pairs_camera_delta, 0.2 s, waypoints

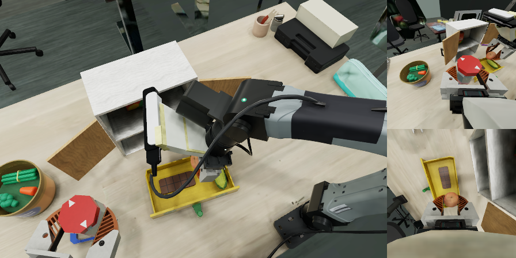R 17 75 587, -27 44 85, -12 -90 43, 46. L -204 169 468, 11 -69 72, 99 11 -5, 63. Camera 659, 0 -46 -89

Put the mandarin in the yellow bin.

R: position x=+6 y=+10 z=+4 rotation rx=-1.5 ry=+0.8 rz=-1.0 grip=-4 | L: position x=+0 y=+0 z=+0 grip=-15
